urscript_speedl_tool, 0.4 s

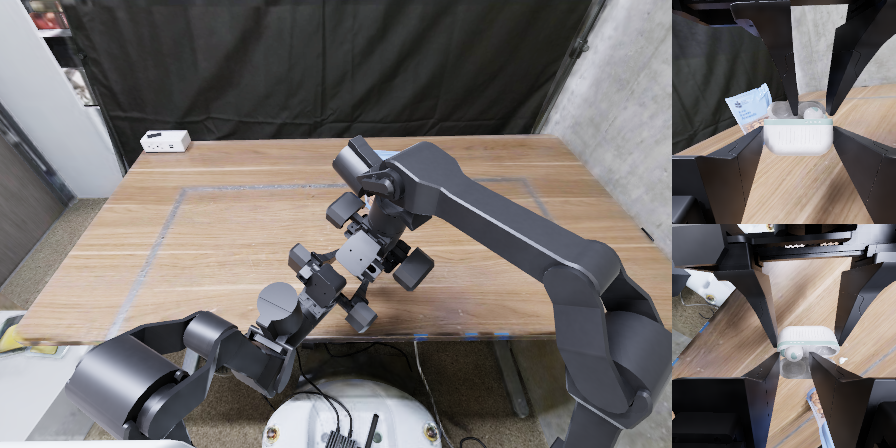R 56 463 360, -11 96 26, -72 -26 65, 27. L 30 486 364, 66 -5 75, 73 28 -62, 56. Camera 631, -1 73 69, 100 1 0

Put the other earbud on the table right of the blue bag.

speedl(in_tool([0.000, 0.000, 0.000, -0.01, 0.01, 0.01]), a=5) # right
rq_move(191) # right
speedl(in_tool([0.000, 0.001, -0.001, -0.01, 0.01, 0.00]), a=5) # left
rq_move(206) # left
